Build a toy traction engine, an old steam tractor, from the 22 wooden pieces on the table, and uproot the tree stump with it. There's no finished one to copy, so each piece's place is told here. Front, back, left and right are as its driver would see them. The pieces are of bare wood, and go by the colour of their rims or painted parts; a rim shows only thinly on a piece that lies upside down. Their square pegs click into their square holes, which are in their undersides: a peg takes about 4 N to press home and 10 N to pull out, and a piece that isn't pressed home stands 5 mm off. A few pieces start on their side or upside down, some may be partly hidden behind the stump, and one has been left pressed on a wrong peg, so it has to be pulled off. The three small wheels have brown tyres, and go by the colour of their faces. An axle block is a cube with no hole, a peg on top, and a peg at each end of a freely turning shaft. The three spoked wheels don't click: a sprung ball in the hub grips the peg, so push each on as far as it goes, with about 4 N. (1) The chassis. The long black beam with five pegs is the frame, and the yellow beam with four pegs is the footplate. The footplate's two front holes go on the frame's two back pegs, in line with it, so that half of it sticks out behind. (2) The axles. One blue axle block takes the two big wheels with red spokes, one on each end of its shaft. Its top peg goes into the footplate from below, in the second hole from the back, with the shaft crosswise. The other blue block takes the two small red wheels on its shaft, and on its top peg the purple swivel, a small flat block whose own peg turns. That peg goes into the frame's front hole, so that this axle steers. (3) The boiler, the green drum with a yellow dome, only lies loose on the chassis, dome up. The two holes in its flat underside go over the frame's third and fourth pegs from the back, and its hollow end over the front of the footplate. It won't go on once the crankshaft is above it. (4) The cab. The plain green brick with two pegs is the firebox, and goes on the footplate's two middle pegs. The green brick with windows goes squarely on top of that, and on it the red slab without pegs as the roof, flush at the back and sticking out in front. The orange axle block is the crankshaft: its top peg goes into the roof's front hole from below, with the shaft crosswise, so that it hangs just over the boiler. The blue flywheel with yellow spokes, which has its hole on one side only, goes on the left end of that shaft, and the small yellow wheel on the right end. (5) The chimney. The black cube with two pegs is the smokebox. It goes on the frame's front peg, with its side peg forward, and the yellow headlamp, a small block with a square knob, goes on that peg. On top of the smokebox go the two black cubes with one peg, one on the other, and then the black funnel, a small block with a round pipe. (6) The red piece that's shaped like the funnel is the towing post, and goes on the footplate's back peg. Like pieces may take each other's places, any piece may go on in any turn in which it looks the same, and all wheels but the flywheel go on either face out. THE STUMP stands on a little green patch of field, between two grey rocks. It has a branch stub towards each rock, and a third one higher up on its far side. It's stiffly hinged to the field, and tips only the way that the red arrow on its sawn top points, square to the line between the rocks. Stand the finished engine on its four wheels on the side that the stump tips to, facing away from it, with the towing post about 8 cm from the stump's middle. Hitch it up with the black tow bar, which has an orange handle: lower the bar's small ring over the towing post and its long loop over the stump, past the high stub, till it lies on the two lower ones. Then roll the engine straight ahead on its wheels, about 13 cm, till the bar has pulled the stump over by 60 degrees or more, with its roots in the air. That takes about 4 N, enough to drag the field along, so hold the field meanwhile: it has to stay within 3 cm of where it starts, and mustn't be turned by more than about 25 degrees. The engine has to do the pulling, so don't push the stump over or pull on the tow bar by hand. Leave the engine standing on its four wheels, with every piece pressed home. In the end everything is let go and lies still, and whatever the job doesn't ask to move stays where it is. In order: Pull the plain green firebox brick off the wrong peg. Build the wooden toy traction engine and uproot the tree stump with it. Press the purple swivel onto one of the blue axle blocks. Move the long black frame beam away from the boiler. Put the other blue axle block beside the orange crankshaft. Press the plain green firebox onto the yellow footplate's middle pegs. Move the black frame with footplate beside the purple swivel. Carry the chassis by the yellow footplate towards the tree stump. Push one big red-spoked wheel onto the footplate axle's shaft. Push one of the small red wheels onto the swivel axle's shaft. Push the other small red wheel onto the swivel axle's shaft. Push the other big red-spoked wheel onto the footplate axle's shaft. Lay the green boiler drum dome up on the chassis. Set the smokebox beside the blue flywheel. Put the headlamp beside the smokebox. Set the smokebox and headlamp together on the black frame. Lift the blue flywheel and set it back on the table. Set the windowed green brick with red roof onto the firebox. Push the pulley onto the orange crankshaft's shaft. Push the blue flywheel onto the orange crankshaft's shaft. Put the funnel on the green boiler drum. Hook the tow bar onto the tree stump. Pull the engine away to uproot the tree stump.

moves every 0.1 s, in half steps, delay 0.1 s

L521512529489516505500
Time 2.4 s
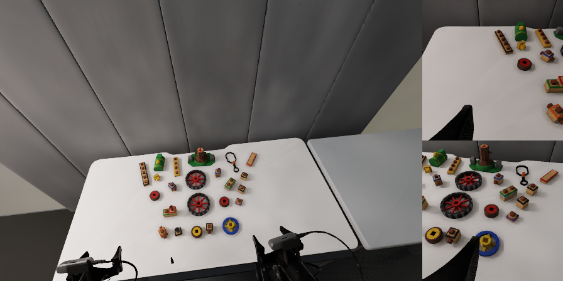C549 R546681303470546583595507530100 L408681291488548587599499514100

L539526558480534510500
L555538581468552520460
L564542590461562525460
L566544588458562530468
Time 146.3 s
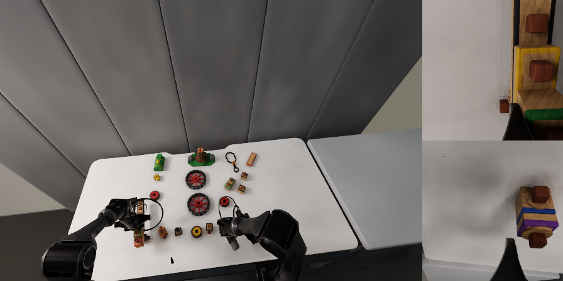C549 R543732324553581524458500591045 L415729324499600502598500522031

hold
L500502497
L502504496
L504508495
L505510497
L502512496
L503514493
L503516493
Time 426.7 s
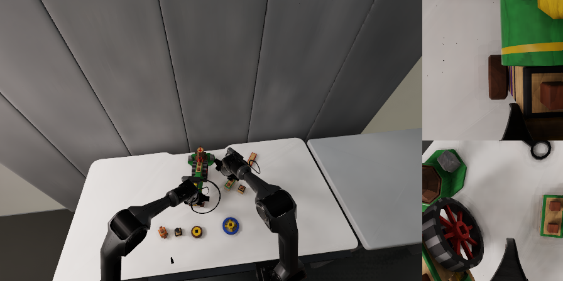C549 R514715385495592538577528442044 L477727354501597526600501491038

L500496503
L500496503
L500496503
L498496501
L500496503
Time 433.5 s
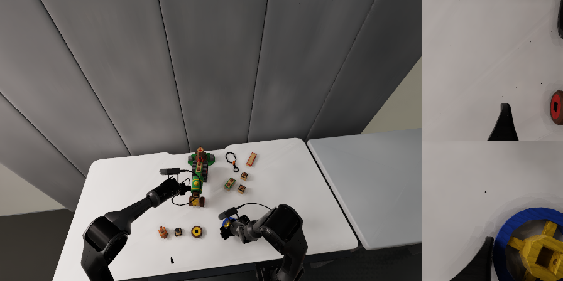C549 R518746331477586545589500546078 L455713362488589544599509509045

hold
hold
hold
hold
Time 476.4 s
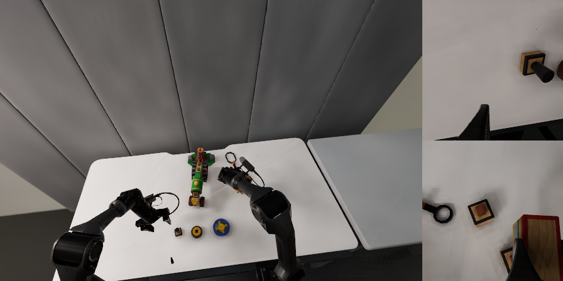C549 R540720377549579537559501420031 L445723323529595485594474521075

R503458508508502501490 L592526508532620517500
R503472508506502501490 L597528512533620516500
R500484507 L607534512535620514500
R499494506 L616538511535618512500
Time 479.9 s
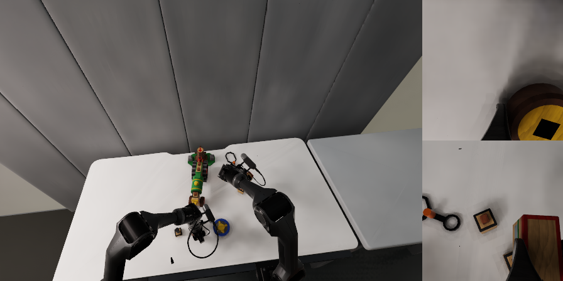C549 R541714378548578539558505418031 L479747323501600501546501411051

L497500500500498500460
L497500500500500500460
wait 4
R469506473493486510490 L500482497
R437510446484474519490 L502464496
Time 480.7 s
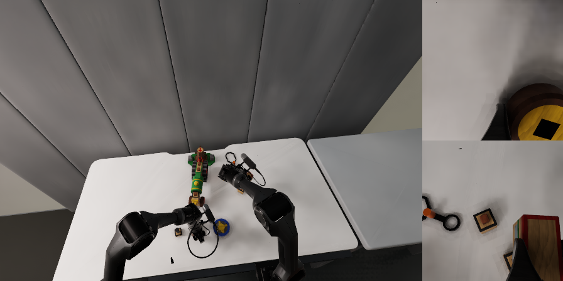C549 R541714378548578539558505419031 L479747323501600501546501411051

R411516416473450539490 L507428478491478477490
R392516400463432556490 L512394462482456454490
R395514405464424563490 L517388456475438434490
R401510416466422563490 L521394458474428425490
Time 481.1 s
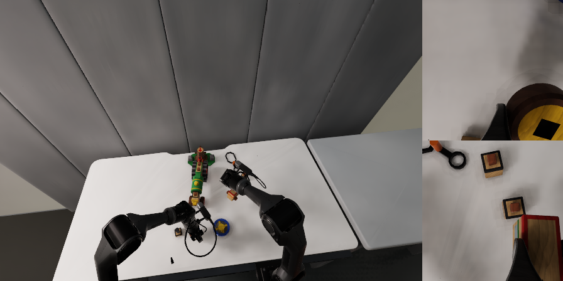C549 R528717365522592533577505436031 L478737319514599495559488421051

R413508422470426561490 L525402463474422423490
R418506423471430560490 L527402466474420423490
R414504421472428564490 L528390463475424424490
R411504416470426568490 L528378460478428427490
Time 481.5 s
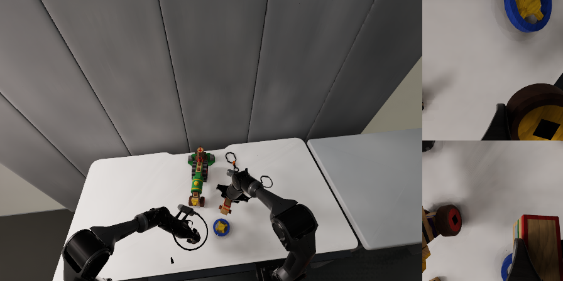C549 R515719351480597513592523470031 L480722311554584495575449459051

R399504400468424572490 L533418477488454449490
R391510381466422573490 L537462493497478472490
R402508393473440559490 L528488505505496489490
R416504410480460544490 L520492503504502495490
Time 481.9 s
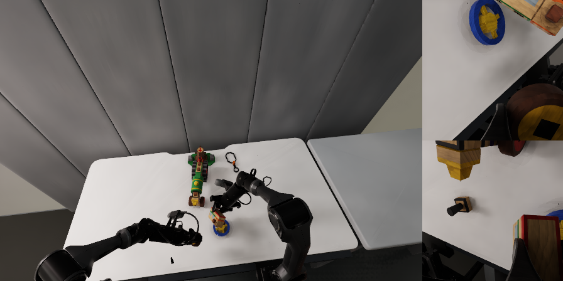C549 R500721336447582481584555502031 L483711307573568507568428483051

R448500444489482525490 L513494501
R472498471492494513490 L512494499
R488498487495500506490 L512492499
R493498493 L512492499
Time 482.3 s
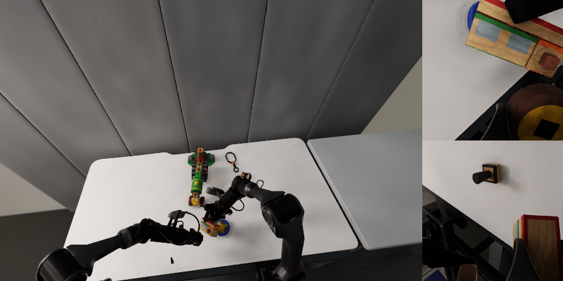C549 R492722328440574469575565510031 L484712307573567507568428483051

R494498495 L510492500
R494498495 L508492501
R497498495 L507494503
R498500494 L504496502
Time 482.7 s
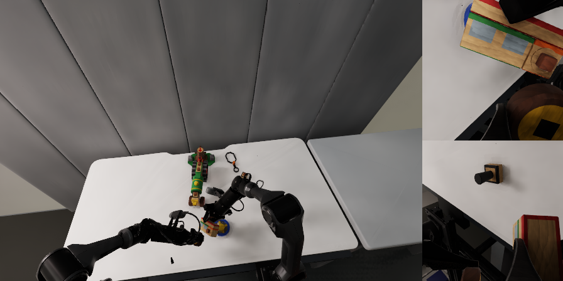C549 R491721327439573468574566508031 L485711307574567507567428482051

hold
hold
hold
hold
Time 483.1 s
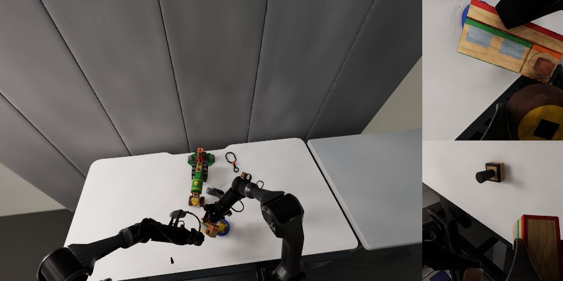C549 R491721327438572468574567507031 L485711308574567507567428482051

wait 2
L505496511
L511492522
L515488531497502500490
L515490531
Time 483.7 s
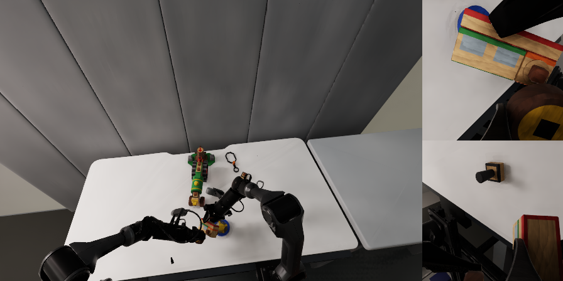C549 R491721327438572468574567507031 L487710310575566507566427481051

L512494523
L512498516
L508502511
L507506507
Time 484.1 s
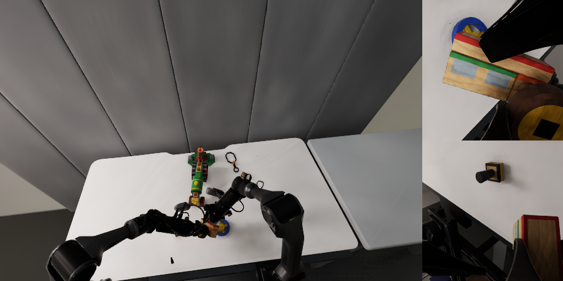C549 R491721327438572468574567507031 L489708314575566505565427482051

L506508501
L504508499
L504506499
L506504501
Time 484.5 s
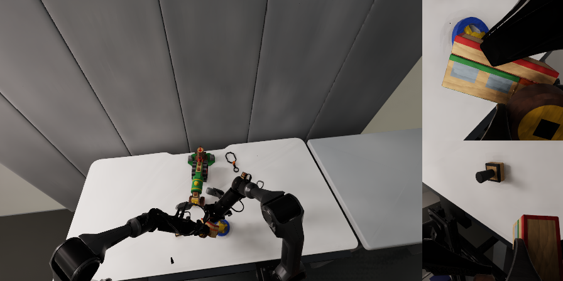C549 R491721327438572468574567507031 L490710314575566504566427482051

L504502502
L501502504
L499502506
L501500504
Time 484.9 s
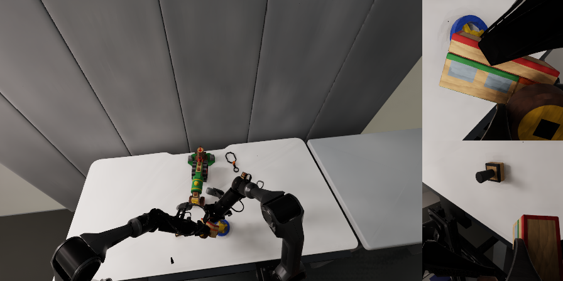C549 R491721327438572468574567507031 L491710314575566504565427482051

L501500504
hold
hold
hold
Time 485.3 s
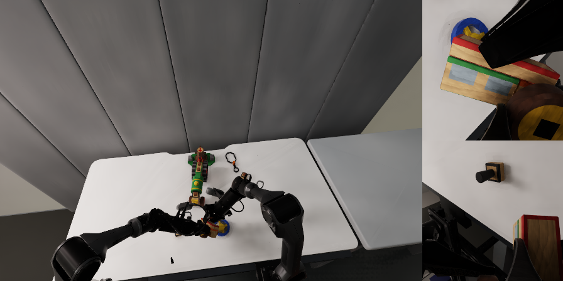C549 R491721327438572468574567507031 L491710314575566505566427481051

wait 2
L493498500502498499490
L486494500
L484494499
L485492496
L493496493
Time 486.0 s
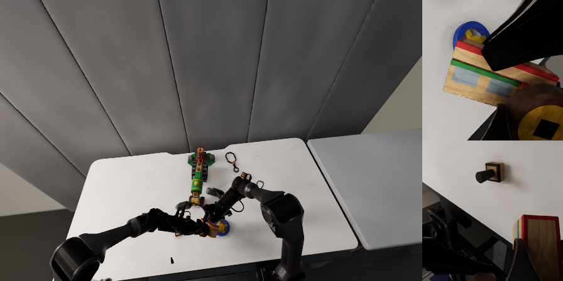C549 R491721327438572468574567507031 L490709315575566506566427482051

L495500493
L497504492
L500504493
L500506493
L501506494
L501508494
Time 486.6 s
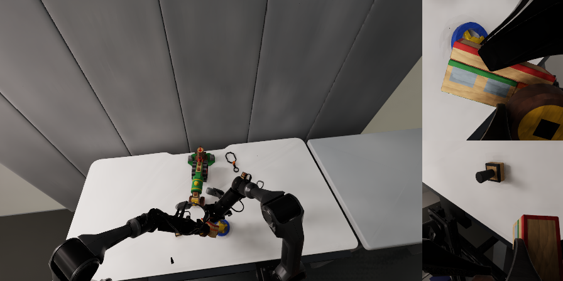C549 R491721327438572468574567507031 L490709315575565507565427482051

L501510494
L501508494
L499508496
L498506497
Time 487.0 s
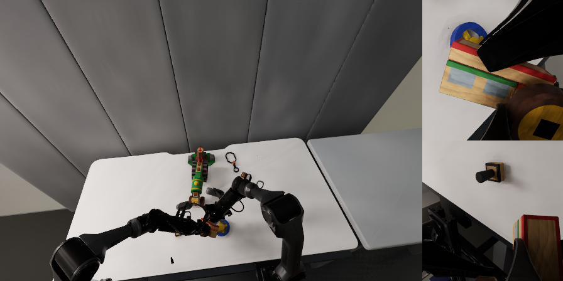C549 R491721327438572468574567507031 L491709315575565507565427482051

L497506495
L498506497
L498504497
L498504497
L498504497
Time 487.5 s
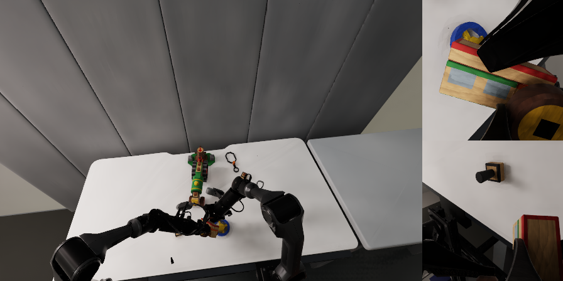C549 R491721327438572468574567507031 L491709315575566507565427481051

L498504497
hold
hold
hold
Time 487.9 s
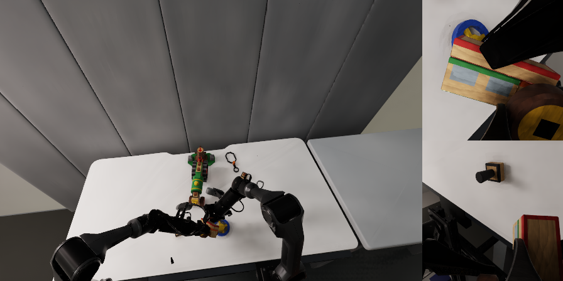C549 R491721327438572468574567507031 L491710315575566506566427481051

hold
hold
L501500502
L503502500
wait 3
L503502500
L503502500
hold
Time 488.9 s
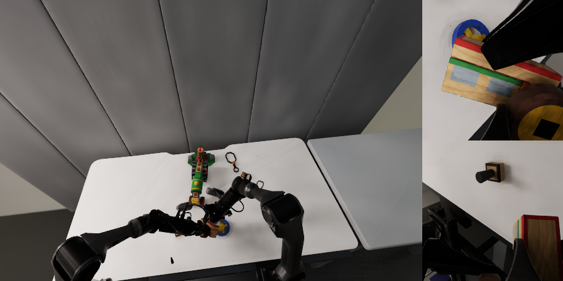C549 R491721327438572468574567507031 L491710315575566506566427482051

L503500500
hold
L503500500
L506502501
L506502501
L504502502
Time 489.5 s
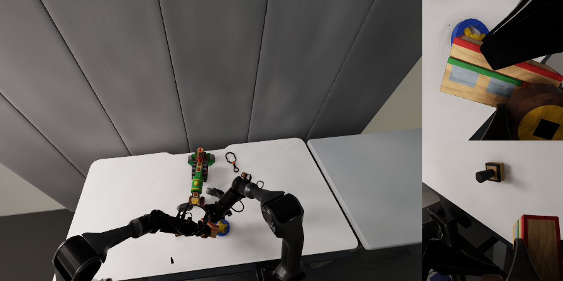C549 R491721327438572468574567507031 L492711314575566506566427482051

hold
hold
hold
R496496501 L504504499
R493490500 L506508498
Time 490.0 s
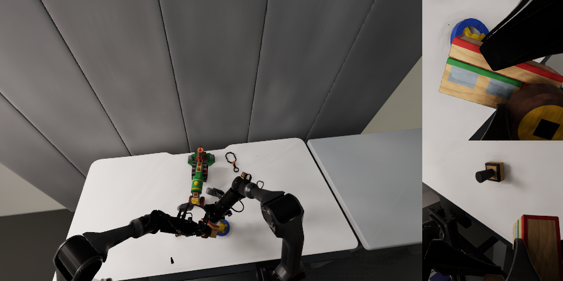C549 R491721327438572468574567507031 L492711314575566506566427482051

R491488501500502503490 L509512496
R490484503 L509512496
R490484503 L508510497
R490486503 L503508498
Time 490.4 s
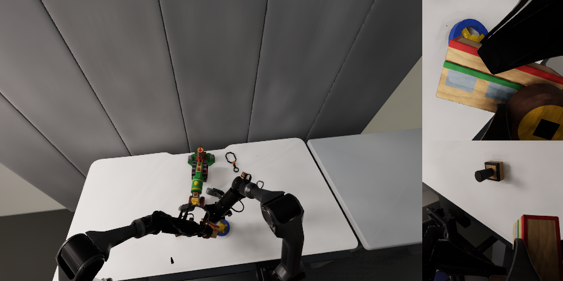C549 R491722327439572468574567508031 L493712314575566506565427481051

R490484503 L500506497
R490484503 L500506497
R490484503 L500506497
R488484501 L500506497
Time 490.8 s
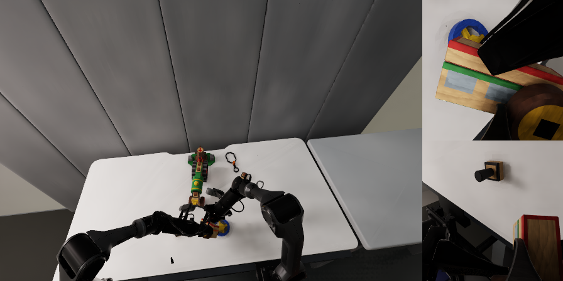C549 R491722327439572468574567508031 L494712314575566507565427481051

R490486503 L500504497
R491486501 L500504497
R491488501 L499504496
R491488501 L499504496
